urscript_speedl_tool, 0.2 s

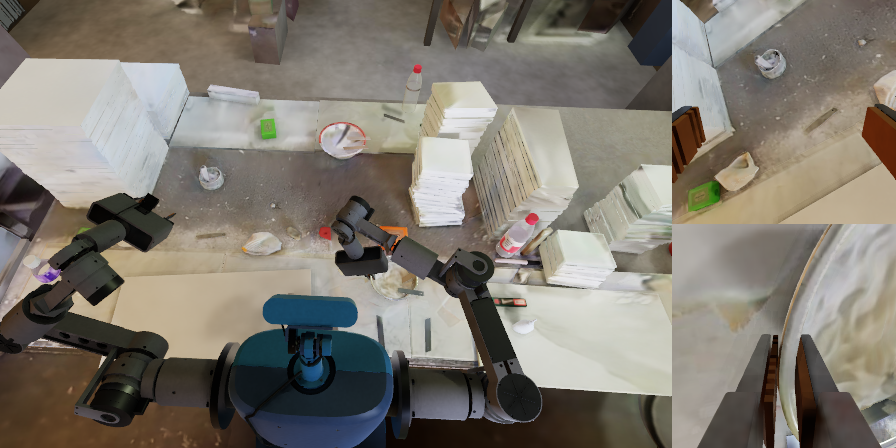R 121 1034 456, 34 94 -2, 94 -34 -5, 6. L -428 713 492, 3 64 77, 83 41 -38, 68. Camera 1084, 1 85 53, 100 -1 0

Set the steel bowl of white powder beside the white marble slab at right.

speedl(in_tool([-0.002, 0.017, -0.048, 0.00, 0.00, 0.00]), a=5) # right
rq_move(255) # right
speedl(in_tool([0.000, 0.000, 0.000, 0.00, 0.00, 0.00]), a=5) # left
rq_move(0) # left
